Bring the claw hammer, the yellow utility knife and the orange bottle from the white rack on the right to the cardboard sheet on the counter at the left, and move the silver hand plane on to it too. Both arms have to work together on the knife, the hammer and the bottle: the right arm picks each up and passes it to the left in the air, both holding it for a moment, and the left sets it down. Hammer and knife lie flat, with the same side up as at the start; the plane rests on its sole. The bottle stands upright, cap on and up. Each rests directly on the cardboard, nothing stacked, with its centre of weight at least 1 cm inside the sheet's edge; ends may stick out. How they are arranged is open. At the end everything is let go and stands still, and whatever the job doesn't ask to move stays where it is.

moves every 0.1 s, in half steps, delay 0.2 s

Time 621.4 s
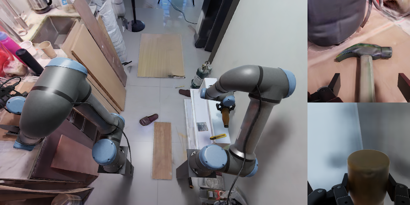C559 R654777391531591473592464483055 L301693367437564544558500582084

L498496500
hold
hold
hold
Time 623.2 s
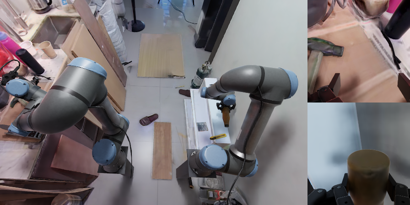C559 R653775391531591473592464483055 L321685392455572553548470582084

L651448594509488451500
L666444587506486450500
L681442574502484449500
L693438558498482449500
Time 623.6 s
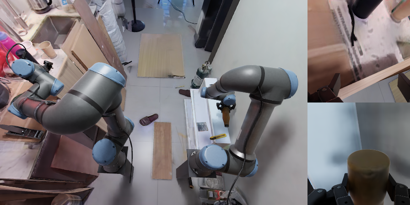C559 R653775391531591473592464483055 L347676410475580555529452583084

L702436541493480450500
L707434524489480451500
L711436504486480455500
L707436485482478458500
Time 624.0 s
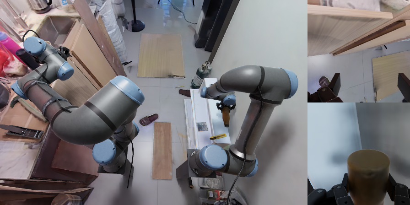C559 R653775391531591473592464483055 L384664419495586550503450586084

L702436466479478461500
L693438448476478465500
L684442434475480469500
L670446423475480473500
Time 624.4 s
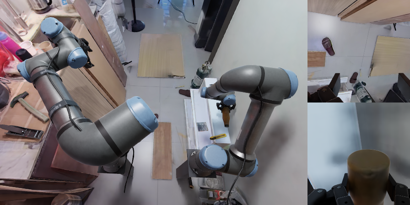C559 R653775391531591473592464483055 L421653414512591540479463591084

L653450413474482477500
L636454410476482479500
L617458411477484483500
L600464415480486488500
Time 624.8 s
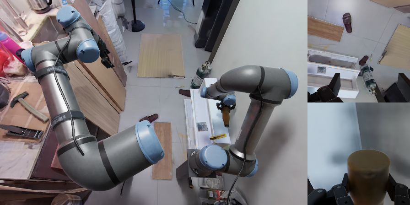C559 R653775391531591473592464483055 L450644399523594527463483592084

L582470422482488490500
L564478435485490493500
L544484451489492496500
L526490468492496498500
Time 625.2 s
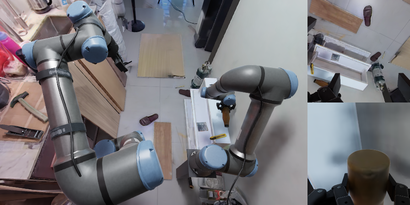C559 R653775391531591473592464483055 L466638385528594517455497589084

L511494484
L503498494
hold
hold
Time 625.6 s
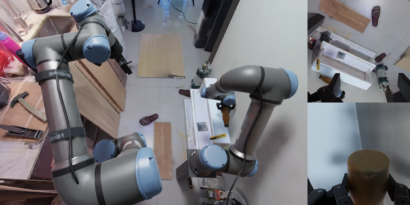C559 R653775391531591473592464483055 L469636381529595515454500589084

hold
R495498505
R484492519504504501490
R464480538508506502490
R444466560512510502490
R422454579514512503490
R401442593516516503490
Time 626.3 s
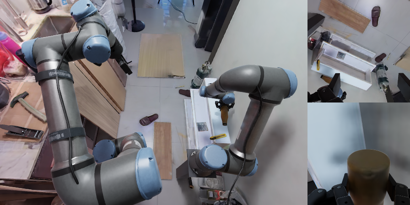C559 R648772397529593476591466479055 L469636381529595515454500589084

R379430599519520506490
R358418603521522508490
R338406601520524510490
R317394595520524512490
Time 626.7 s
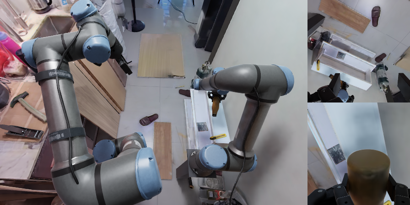C559 R627761414523596483589472464055 L469636381529595515454500589084

R299382583518526514490
R285372567517528518490
R275362548515530519490
R267354526512530521490
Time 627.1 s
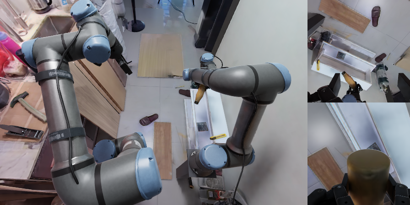C559 R591740430513599491584484448055 L469636381529595515454500589084

R265348504508528522490
R270344480504528523490
R278340457499528524490
R288340437496528522490
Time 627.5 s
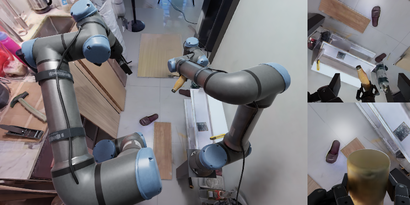C559 R549713432498600496574499432055 L469636381529595515454500589084

R304342417492526521490
R323348403490524518490
R345356395488522518490
R366366393489520516490
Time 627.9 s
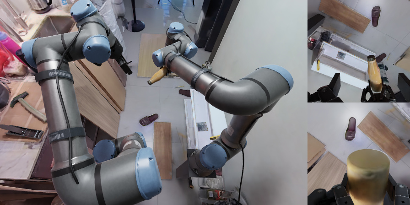C559 R512684419484599493561504421055 L469636381529595515454500589083

R388376395487518514490
R408390399488514512490
R428406409488512510490
R446426422490510508490
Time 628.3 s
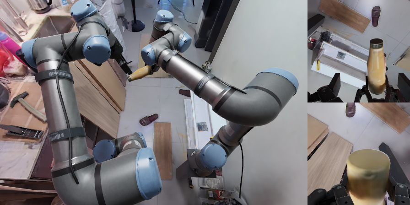C559 R490661399474596488551503414055 L469636381529595515454500589083

R464444444491508504490
R480466466495504503490
R492484486
R499496496
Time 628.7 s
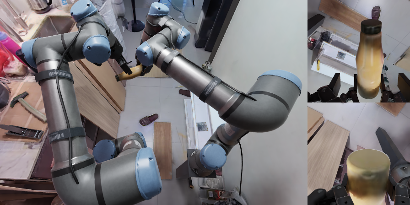C559 R482650388470594484546500411055 L469636381529595515454500589083

hold
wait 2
L504512503
L505524505
L507530505
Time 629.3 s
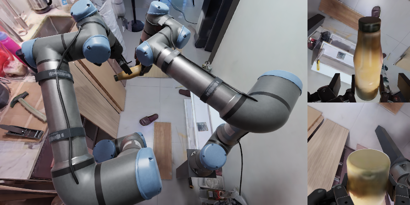C559 R482650387470594484546500411055 L469637381529595514454500589083

L507530505
L509530506
L509530506
L507530505
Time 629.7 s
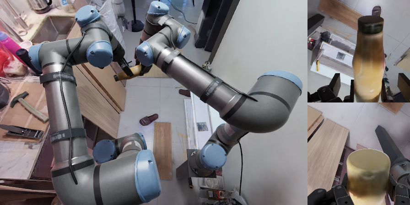C559 R482650387470594484546500411054 L471643382529595514454501589083

L507530505
L505520505
L506514503502500500493
L504512503502500500493
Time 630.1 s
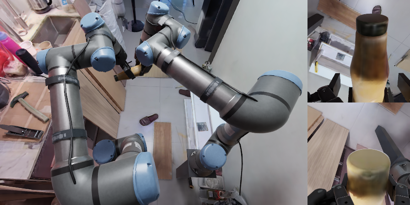C559 R482650387470594484546500411054 L472648383529595514454501589083

L504512503500500500493
L502506502
L500502502500500500460
L500500500502500500460
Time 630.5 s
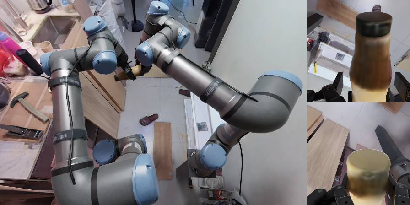C559 R482650387470594484546500411054 L473650383529595514454500589076

L500500500502500500460
L500500500500500500460
L500500500500500500460
L500498500500500500460
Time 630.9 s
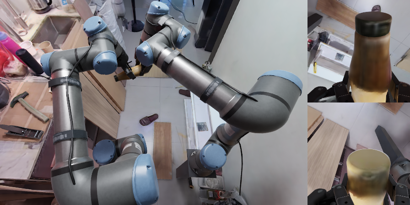C559 R482650387470594484546500411054 L473650383528595515454500589056

L500498500500500500460
hold
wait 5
R500500500500500500522
R500500500500500500522
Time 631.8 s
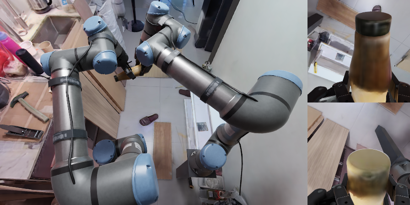C559 R482650387470594484546500411054 L473650383528595515454500589056

R500500500500500500522
R500502500498500500516
hold
hold
